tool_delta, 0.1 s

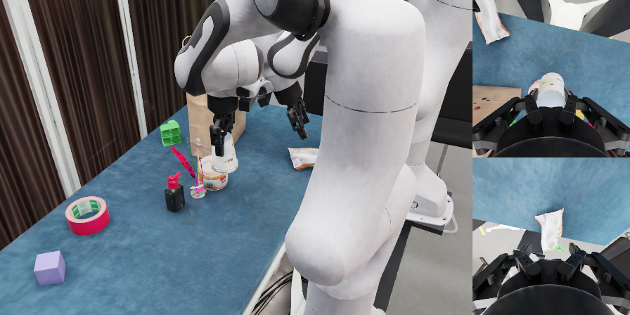R 190 643 1076, 43 90 -8, 18 0 98, 85. L -44 593 921, -2 100 1, -28 1 -96, 57. Camera 764, -1 57 82, 100 2 0

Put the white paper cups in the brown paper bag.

R504495505499502499501 L500501447500502510499
